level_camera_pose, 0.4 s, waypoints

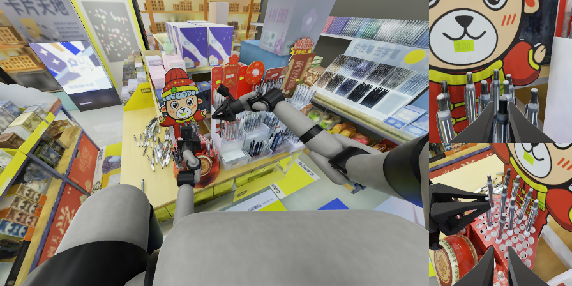R 6 345 515, -84 53 10, 13 1 99, 11. L -103 416 499, -1 -13 99, 100 1 2, 12. Base. Camera 676, 1 71 71, 100 -2 0
R502586379416553510513501599011 L474604375499487599600501502012 B500500500

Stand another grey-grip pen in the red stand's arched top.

L474605375499488599600501501027
